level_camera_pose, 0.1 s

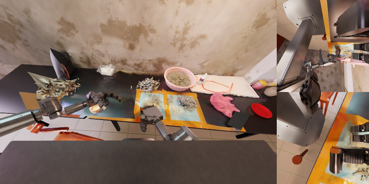R 55 662 247, -15 95 -26, -22 -29 -93, 124, tips -60 -28 152, -102 -169 146, -81 -194 141, -6 -90 64. L -189 563 322, 78 6 -62, 42 68 59, 128, tips -61 47 147, -94 191 127, -73 217 120, -11 105 33. Base. Camera 704, 0 79 61, 100 0 0
R514666312485595474478471407124t500500500i500500500m500500500r500500500 L453641330578506438542568559128t500500500i500500500m500500500r500500500 B500500500

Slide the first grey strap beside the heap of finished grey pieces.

R514665306484595474478471407124m501501500 L453641331578506438542568559128t499500500
